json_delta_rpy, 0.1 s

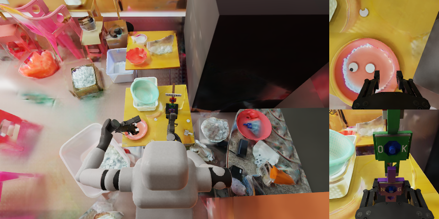R 557 -68 136, 98 -9 -18, -9 -100 0, 48. L 405 207 128, 21 -48 -85, -91 -41 0, 32. Camera -83 4 1414, 46 -1 -89, -2 -100 0

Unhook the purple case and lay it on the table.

{"right": {"position": {"x": -0.6, "y": -0.2, "z": 0.6}, "grip": 0.56}, "left": {"grip": 0.44}}
